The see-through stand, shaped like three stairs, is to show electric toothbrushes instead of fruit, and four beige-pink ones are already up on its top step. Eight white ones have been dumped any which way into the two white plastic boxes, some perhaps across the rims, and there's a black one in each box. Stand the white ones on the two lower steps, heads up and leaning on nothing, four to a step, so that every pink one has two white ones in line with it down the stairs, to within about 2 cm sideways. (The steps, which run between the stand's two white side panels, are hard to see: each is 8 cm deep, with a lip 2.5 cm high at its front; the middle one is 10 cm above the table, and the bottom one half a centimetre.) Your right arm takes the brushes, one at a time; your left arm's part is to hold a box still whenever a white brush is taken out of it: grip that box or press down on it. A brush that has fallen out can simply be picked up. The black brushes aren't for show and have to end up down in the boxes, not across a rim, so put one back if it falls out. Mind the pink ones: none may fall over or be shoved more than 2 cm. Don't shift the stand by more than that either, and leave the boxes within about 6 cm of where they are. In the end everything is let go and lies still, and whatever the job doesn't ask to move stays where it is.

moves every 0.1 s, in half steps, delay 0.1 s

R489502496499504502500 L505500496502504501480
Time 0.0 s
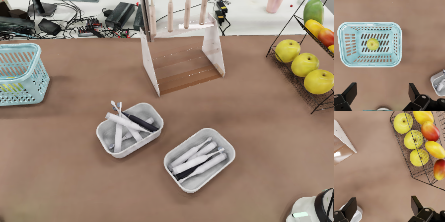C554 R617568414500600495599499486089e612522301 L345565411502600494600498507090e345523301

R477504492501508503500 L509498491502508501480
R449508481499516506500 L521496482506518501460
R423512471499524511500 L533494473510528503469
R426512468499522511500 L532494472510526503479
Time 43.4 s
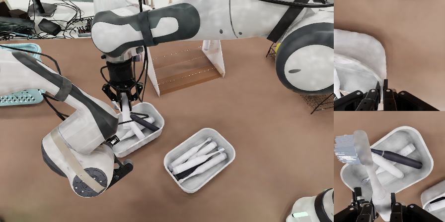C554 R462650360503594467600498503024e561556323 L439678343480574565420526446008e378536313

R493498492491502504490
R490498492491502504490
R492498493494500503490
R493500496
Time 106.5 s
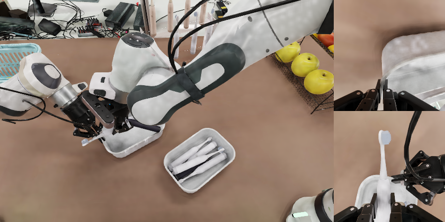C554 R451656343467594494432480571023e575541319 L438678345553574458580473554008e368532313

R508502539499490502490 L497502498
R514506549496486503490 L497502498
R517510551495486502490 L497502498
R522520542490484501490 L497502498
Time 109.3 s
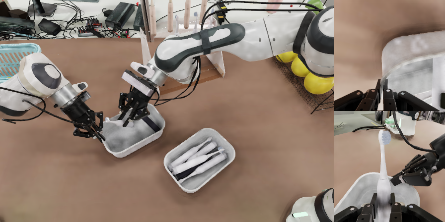C554 R455665355443557441423486562023e596579354 L438678345553574458580473554008e368532313

R509492489496496500490 L497502496
R508494490 L497502496
R507496495 L497502496
R505498498 L497502496
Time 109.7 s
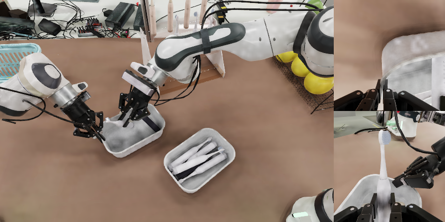C554 R456665354443556440422487561023e596579354 L438678345553574458580473554008e368532313

L497502496
L497502496
L497502496
L497502496
R501490498 L497502496
R501480498 L497502496
R501454498 L497502496
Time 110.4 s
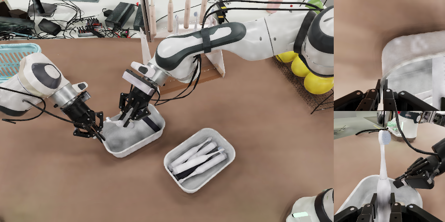C554 R456664354443555439422487561023e597579354 L438678345553574458580473554008e368532313

R504434500 L497502496
R508418502 L497502496
R512410502503504490490 L497502496
R516414504507514483490 L497502496
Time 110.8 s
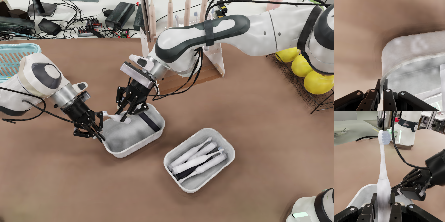C554 R455654354442553438422485560023e598575354 L438678345553574458580473554008e368532313

R519420506508524477490 L497502496
R525430509511536472490 L497502496
R525438516515546469490 L497502496
R529448521518552469490 L497502496
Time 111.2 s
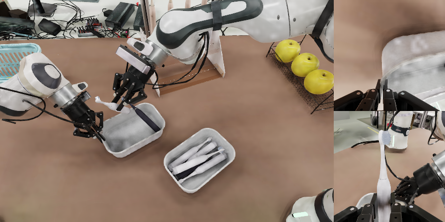C554 R454640356440557444427489568023e600564349 L438678345553574458580473554008e368532313

R532452525520554468490 L497502496
R537456528519558470490 L497502496
R539456533521560471490 L497502496
R541458537520560472490 L497502496
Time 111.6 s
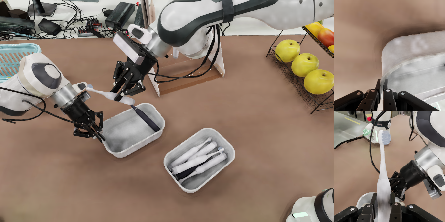C554 R455630359436567462444493582023e602549340 L438678345553574458580473554008e368532313

R544458540521562475490 L497502496
R543458542519562478490 L497502496
R545458543520564481490 L497502496
R545460546520564484490 L497502496
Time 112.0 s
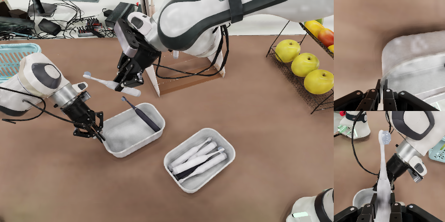C554 R458623363435574483466492594023e600535326 L438678345553574458580473554008e368532313

R546462549522564485490 L497502496
R546464553523566488490 L497502496
R545460555524566490490 L497502496
R540458552524564495490 L497502496
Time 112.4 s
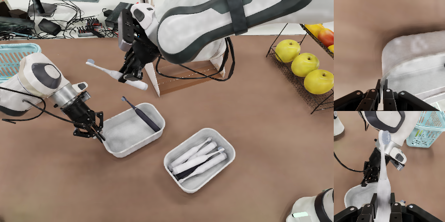C554 R462618369439579505492488599023e597527310 L438678345553574458580473554008e368532313

R538454551524564498490 L497502496
R537456548524562502490 L497502496
R534460542522556505490 L497502496
R526468528516544509490 L497502496
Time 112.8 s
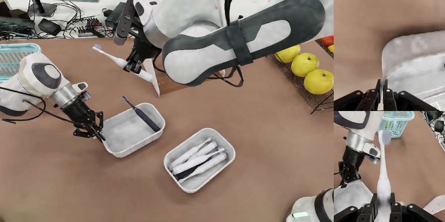C554 R467613377447579530521478595023e593523299 L438678345553574458580473554008e368532313

R522472522514540512490 L497502496
R514480512512530511490 L497502496
R515478515514534512490 L497502496
R514478517515536515490 L497502496
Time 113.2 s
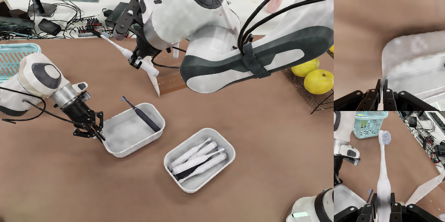C554 R471610382454576546540471587023e593522296 L438678345553574458580473554008e368532313

R508480514511530513490 L497502496
R512478520513534514490 L497502496
R512478527515540515490 L497502496
R514478533520544518490 L497502496
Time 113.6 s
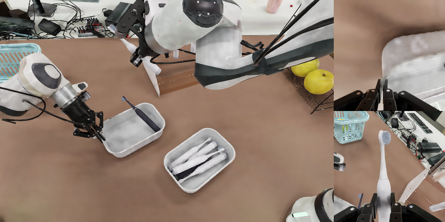C554 R474609386459570558555468577023e594522295 L438678345553574458580473554008e368532313

R515482536522546519490 L497502496
R513484535524546523490 L497502496
R510488535523544524490 L497502496
R507494536525542525490 L497502496
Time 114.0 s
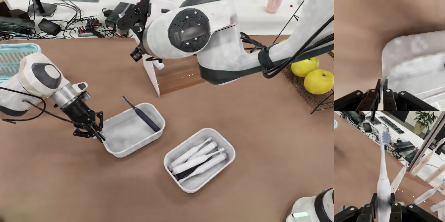C554 R479606393471560575575465557023e593522295 L438678345553574458580473554008e368532313

R504500539524540527490 L497502496
R501508539526538528490 L497502496
R496514539527534529490 L497502496499500502532
R494518540527532529490 L497502496499500502532
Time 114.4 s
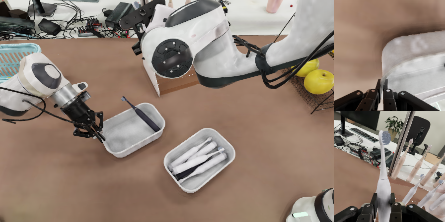C554 R485604400485546588589468532023e591523296 L438678345553574458580473554008e368532313

R491522541529530530490 L497502496499500502530
R488524542529530530490 L502494492498502499520
R486528542531528531490 L502482492498502499511
R484530541534526530490 L499472493
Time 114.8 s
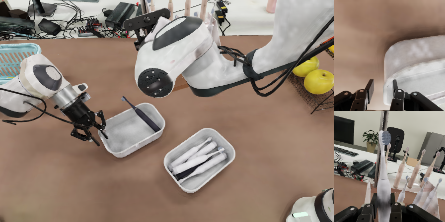C554 R489604407499530595597477508023e586526301 L438679345552575459580475555038e369532313

R484536546534524530490 L494452490
R482540549534522530490 L488434489501502498500
R482550561528514525490 L488420484506506497500
R482560570522508519490 L483412477511512497500
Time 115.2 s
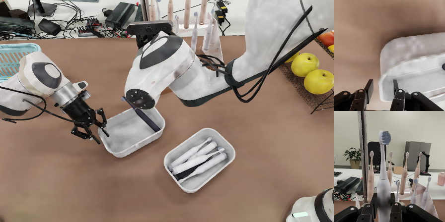C554 R493606413513514598599490488023e579532309 L439676346553575460579473555039e368531311

R480556564516502513490 L482424471511512497500
R477560565510498510490 L486432467515514497500
R475564566505496507490 L492442466520518497500
R474570568504494505490 L496448466524520498500
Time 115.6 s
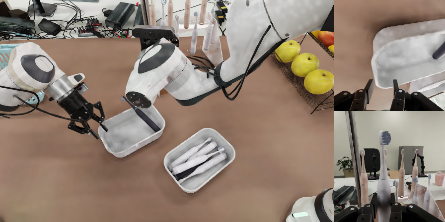C554 R495612424518508598598496482023e574540317 L440667346553576463580468550039e365526304

R470560550503492504490 L492462473521518500500
R466570549503490504490 L500464470528520499500
R462578552500490504490 L509464471532522500500
R461576549500490504490 L510466469532522500500
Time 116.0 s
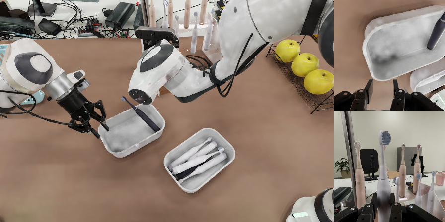C554 R496619432520506598598496481023e571545322 L443662343552579468583462541039e363523297

R458582550500488504490 L528462463537526500500
R454584550498488503490 L540458458542528498500
R454570534498488503490 L527466464532524500500
R454566525498488503490 L533468461532524500500
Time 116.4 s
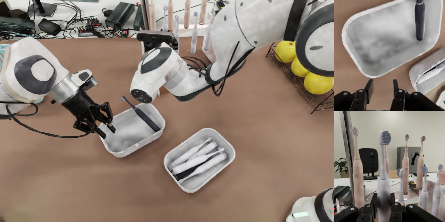C554 R496626440520505598598496480023e569552327 L450657340549584476586456525039e363521291

R454562518498488503490 L538470464534524501500
R456556512498488503490 L534476468531522501500
R457558508500486504490 L544476463532524504500
R460560503500486504490 L548478463534526505500
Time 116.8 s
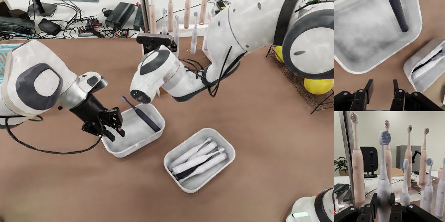C554 R495631443521506598598496479023e567557330 L459654335548587485588453510039e364521286

R461558501500486504490 L551478466531524506500
R463554497498488503490 L561478465531524506500
R461546496499488502490 L570480466531524506500
R461540496501488503490 L573486467528522507500
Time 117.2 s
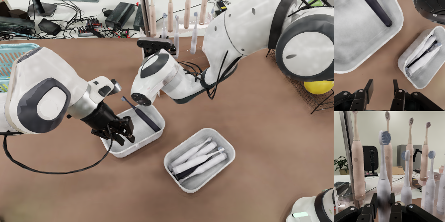C554 R495636444520506598598497480023e566559331 L469651329544589494589455491039e365521283

R463534496501488503490 L578492468528522507500
R463532496501488503490 L579498469527522508500
R466528495501488503490 L581502470527520508500
R466528495501488503490 L583504471526520510500
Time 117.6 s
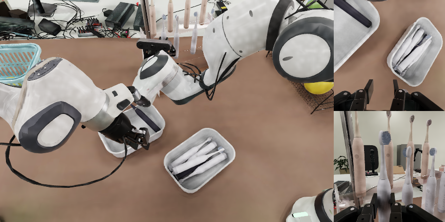C554 R495637444520507598598497480023e565560331 L481648322541591503588461473039e369522284

R466526495501488503490 L584506473526520510500
R466526495501488503490 L582508477526520510500
R471526495499490502490 L582512480527520513500
R480520498499492502490 L581514481528520516500
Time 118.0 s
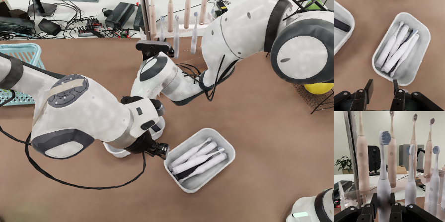C554 R492639443518506598598497483023e565561331 L494647315540591511585468458039e376524285

R490510501 L577516486527520517500
L579518489530520519500
R501496503 L580520492532520520500
R502496501 L572520499530518519500
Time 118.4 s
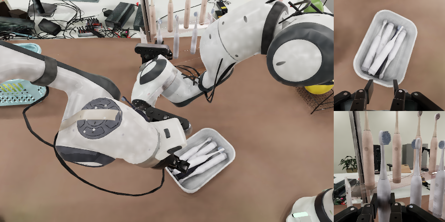C554 R490641443515506599599498485023e564563331 L506649308536592518581479445039e385529285

L574524498532520520500
R504498497 L577526502536520522500
R502498497 L564524508532516520500
R502498497 L563526510530516519500
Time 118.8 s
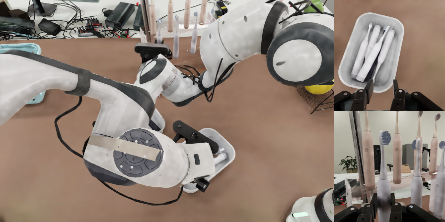C554 R490641443515506599599498485023e564563331 L517652302531591526574494434039e394534283

R504498497 L557528513530516519500
R502498497 L551526519530516519500
R502498497 L539520524525514516500
R502498497 L531516526523512515500
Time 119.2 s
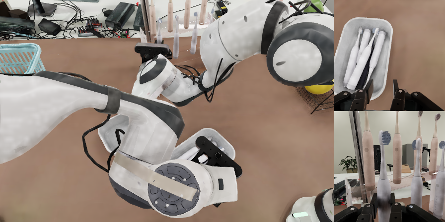C554 R490641443515506599599498485023e564563331 L525656298527590533569506428039e403541281

R504498497 L525512530522510514500
R504498497 L521510532522510514500
R504498497 L517508530520510513500
R504498497 L516506529518508512500
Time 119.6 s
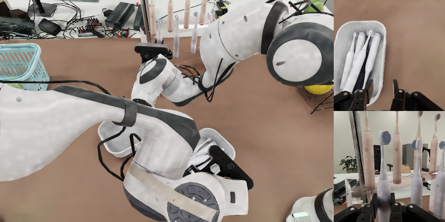C554 R490641443515506599599498485023e564563331 L529659297525589537564514425039e407546279

R504500497 L510504531516506511500
R504500497 L509504533516506511500
R504502497 L509504533516508511500
L508502532516506509500
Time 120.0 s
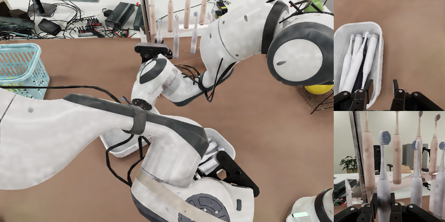C554 R490640443515506599599498486023e564562331 L531661296523589540561519423039e410549278

L502498533514504508500
L499496534512502507500
L497492535512502507500
L496492537512500507500
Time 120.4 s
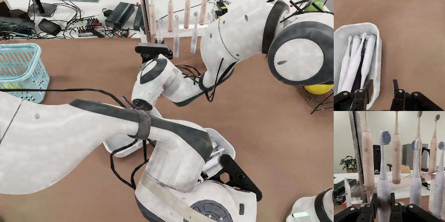C554 R491640443515506599599498486023e564562331 L532662296523588541559520422039e411550278

L494492536510500506500
L496492528509500505500
L497496517505500503500
L498498508
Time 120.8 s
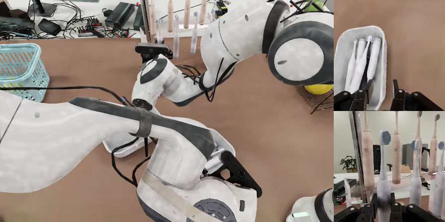C554 R491640443515506599599498486023e564562331 L532661300521587544559525423039e411551278

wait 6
R500502500
R500506500
R500508500
R500510500
R500512500
R499514502
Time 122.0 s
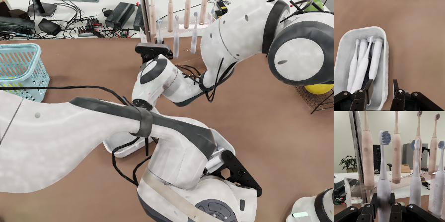C554 R491641443515507599599498486023e564562331 L532661300520587545559526423039e412551278

R499516502
R499516502
R498518503
R498518503
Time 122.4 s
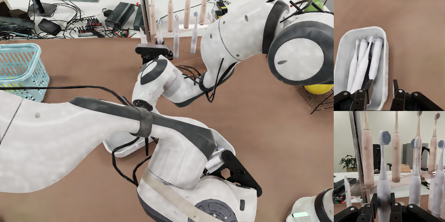C554 R491641443514507599599497486023e564562331 L532661300520587545559526423039e412551278

R498520503
R497520505
R497520505
R497520505
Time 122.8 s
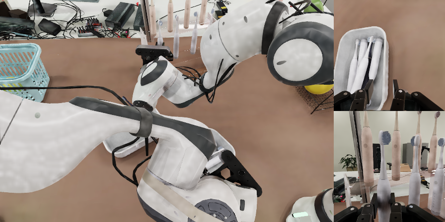C554 R491643442514507599599497486023e564562332 L532661300520587545559526423039e412551278

R497522505
R497524505
R497526505
R497530505
R500500500500500500490
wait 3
R500500500500500500531
R500500500500500500531
R500500500500500500531
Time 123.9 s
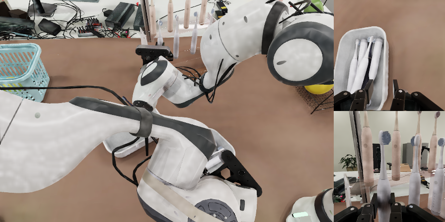C554 R491643442514507599599497486027e564562332 L532661300520587545559526423039e412551278

R500500500500500500523
R500500500500500500513
hold
hold
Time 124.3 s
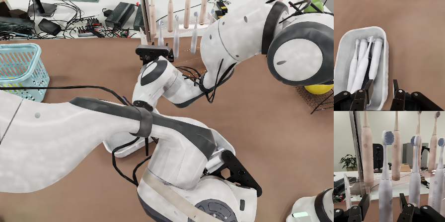C554 R491643442514507599599497486053e564562331 L532661300520587545559526423039e412551278

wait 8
R499500493
R497500485
R493498467
R492496449
R493490427500500500500
R496482408500500500500
